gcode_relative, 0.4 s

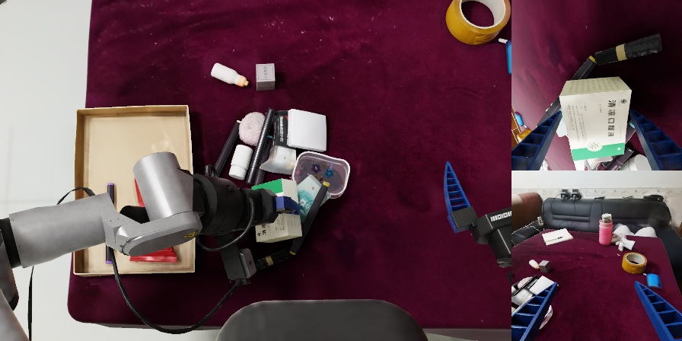R 343 -322 246, 94 24 -26, 25 -97 -1, 102. L 305 -16 51, 5 -55 -83, -7 83 -55, 88. Camera 127 18 1151, 23 -1 -97, -2 -100 0

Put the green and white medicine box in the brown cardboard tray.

T2 G91 G1 X0.5 Y-1.6 Z-2.7 A0.0 B0.0 C0.0 S87.6
